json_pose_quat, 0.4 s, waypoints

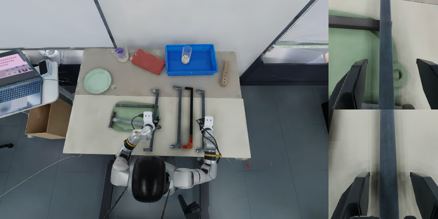R 322 -301 19, 71 -1 -70, -2 -100 0, 41. L 328 24 79, 75 -15 -64, -3 -98 20, 49. Camera 74 -50 1030, 30 1 -95, 5 -100 0
{"right": {"position": [0.322, -0.301, 0.019], "rotation": [0.005, 0.923, -0.007, 0.385], "gripper": 0.041}, "left": {"position": [0.328, 0.024, 0.079], "rotation": [0.098, 0.905, 0.027, 0.413], "gripper": 0.049}}

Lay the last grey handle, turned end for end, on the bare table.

{"right": {"position": [0.319, -0.300, 0.024], "rotation": [0.000, 0.921, 0.007, 0.391], "gripper": 0.045}, "left": {"position": [0.320, 0.021, 0.033], "rotation": [0.104, 0.933, 0.018, 0.344], "gripper": 0.046}}
